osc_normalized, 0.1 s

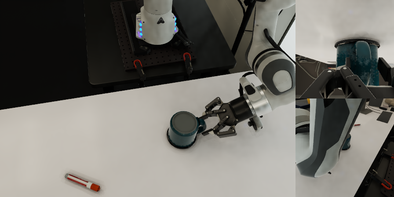R 472 49 50, 1 -87 -50, 100 1 -1, 51. Camera 836 -219 816, -55 12 -82, 21 98 0

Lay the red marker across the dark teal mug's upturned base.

[0.001, 0.027, 0.033, 0.000, 0.000, 0.000, -0.16]
